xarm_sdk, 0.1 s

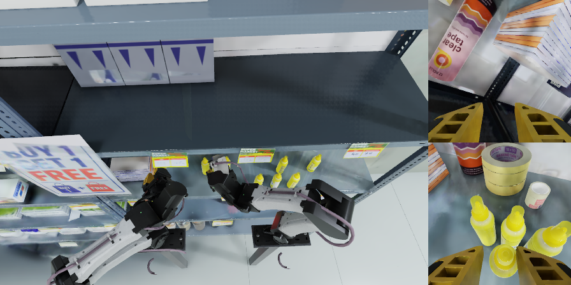R 233 3 103, 80 29 -52, 35 -94 1, 31. L 200 223 173, 91 32 -28, -42 72 -55, 31. Camera -183 16 984, 52 -1 -85, -4 -100 -1
right.set_servo_cartesian([232.9, 2.8, 103.2, 178.8, -58.6, 21.6])
right.set_gripper_position(284)
left.set_servo_cartesian([199.6, 222.9, 173.4, -116.5, 51.8, -91.8])
left.set_gripper_position(281)

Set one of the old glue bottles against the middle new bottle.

right.set_servo_cartesian([228.3, -1.2, 115.5, 177.8, -58.3, 22.2])
right.set_gripper_position(283)
left.set_servo_cartesian([199.6, 222.9, 173.4, -116.7, 51.9, -92.0])
